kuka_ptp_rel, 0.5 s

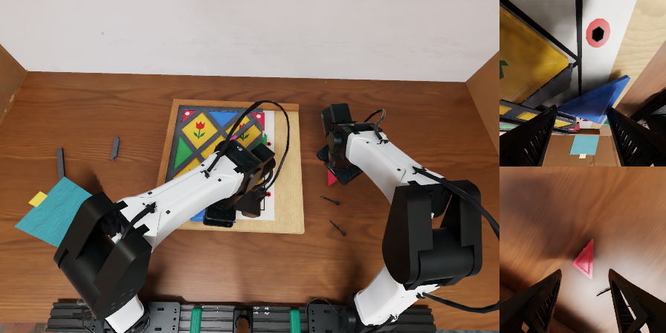R joints 8 108 73 -46 18 60, 380 -258 62, 19 -28 -94, -82 -57 0, 64. L joints -43 108 80 -75 -14 48, 247 80 95, 2 33 -94, -100 2 -2, 67. Camera 48 -1 751, 43 -1 -90, 1 -100 2

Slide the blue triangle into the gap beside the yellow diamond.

R: PTP_REL {A1 0.00, A2 0.00, A3 0.00, A4 0.00, A5 -0.12, A6 0.00}
R: GRIP(64.7)
L: PTP_REL {A1 -0.10, A2 0.20, A3 0.42, A4 -0.25, A5 0.02, A6 -0.10}
L: GRIP(55.7)
